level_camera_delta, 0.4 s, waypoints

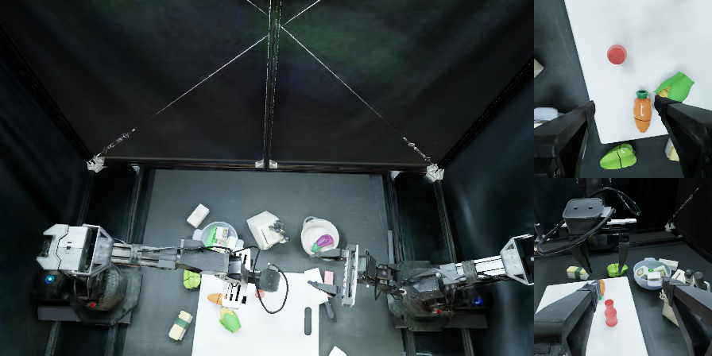R 143 1021 236, -99 3 17, 17 1 99, 59. L -36 1118 216, 23 97 -4, -17 0 -99, 59. Camera 1256, 2 90 44, 100 -2 0

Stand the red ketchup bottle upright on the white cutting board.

done
